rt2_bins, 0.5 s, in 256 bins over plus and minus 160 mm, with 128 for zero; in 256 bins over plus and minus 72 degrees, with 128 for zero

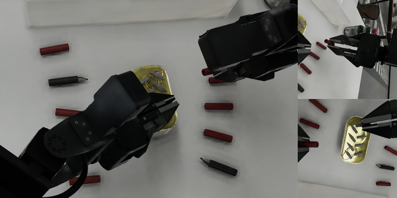R 501 -100 84, 9 27 -96, 94 29 17, 11. L 431 1 106, 43 -80 -42, -88 -48 0, 3. Camera 179 175 856, 33 -19 -93, -8 -98 17

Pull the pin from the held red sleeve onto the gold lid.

0 165 108 94 115 111 97 255 127 136 108 128 128 128 255
